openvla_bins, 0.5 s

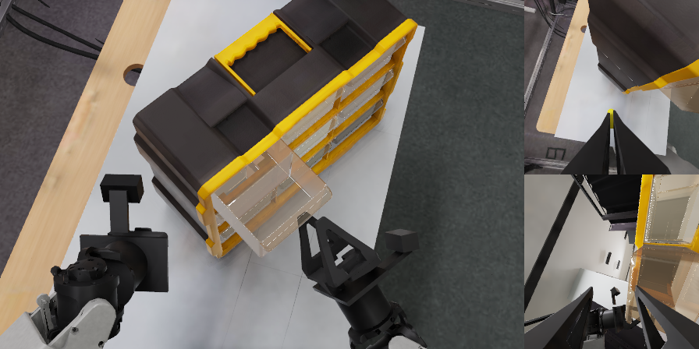R 65 62 806, -52 -83 -20, -32 -2 95, 60. L -152 88 842, 9 -18 98, 100 2 -9, 4. Camera 1077, 0 -38 -93

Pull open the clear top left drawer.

142 148 131 114 137 124 46 144 91 89 125 141 156 12
